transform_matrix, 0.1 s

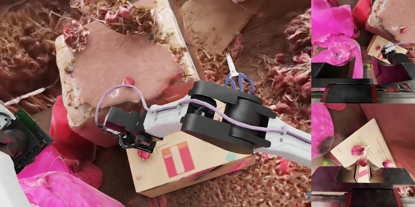R 396 145 231, 36 34 -87, 69 -72 1, 26. L 414 337 502, 51 10 -86, 20 -98 0, 56. Camera 2 3 1114, 49 6 -87, -46 -83 -31
right matrix: 0.624 0.692 0.362 0.396 0.604 -0.722 0.339 0.145 0.496 0.007 -0.869 0.231; gripper: 0.026
left matrix: 0.839 0.196 0.507 0.414 0.167 -0.981 0.101 0.337 0.517 0.000 -0.856 0.502; gripper: 0.056

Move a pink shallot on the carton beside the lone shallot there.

right matrix: 0.610 0.718 0.335 0.388 0.631 -0.696 0.343 0.139 0.479 0.002 -0.878 0.205; gripper: 0.020
left gripper: 0.057
